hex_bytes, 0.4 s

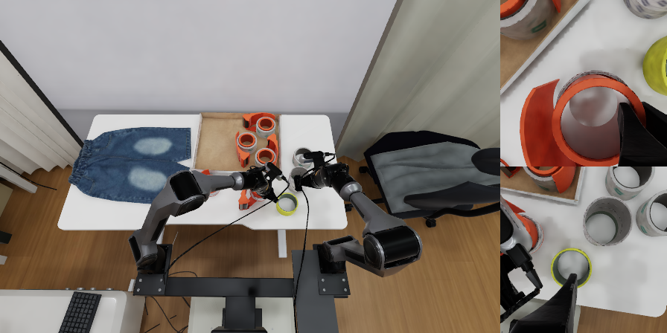R 230 865 405, -7 95 32, 99 1 16, 99. L 73 979 414, 20 96 20, 70 0 -71, 10. Camera 1061, 1 88 48, 100 -1 0

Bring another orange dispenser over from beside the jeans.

8008008008008008000017A081A9267D68118A9FFF
